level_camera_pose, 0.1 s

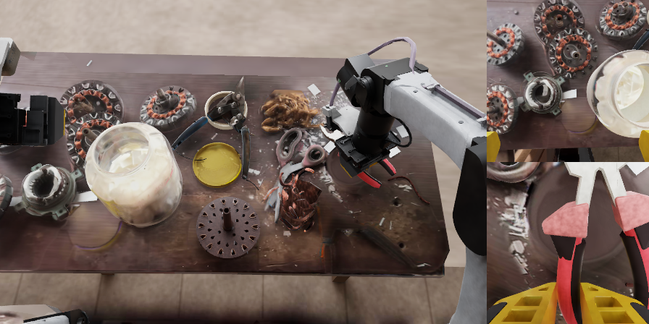R 222 752 375, 3 100 -9, 86 2 50, 14. L -317 497 319, 0 88 47, 100 2 -3, 94. Camera 808, 0 89 46, 100 1 0
R556688344503600491586502550014 L421624330500588547600502497094

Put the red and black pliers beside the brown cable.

R555680345500600498586501550000
